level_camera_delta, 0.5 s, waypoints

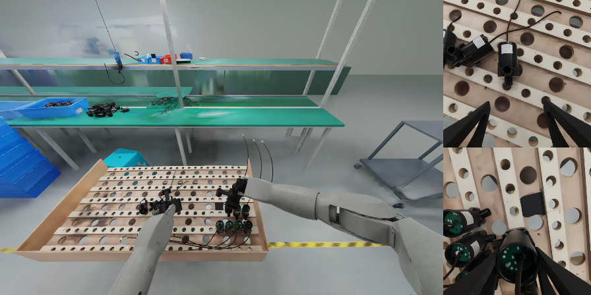R 47 799 431, -29 95 5, 18 1 98, 45. L -291 801 416, -20 84 50, 93 1 36, 71. Base. Camera 927, 0 64 77, 100 0 0

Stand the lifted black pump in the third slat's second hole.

R500507500500500500489 L488524512494496500501 B500500500
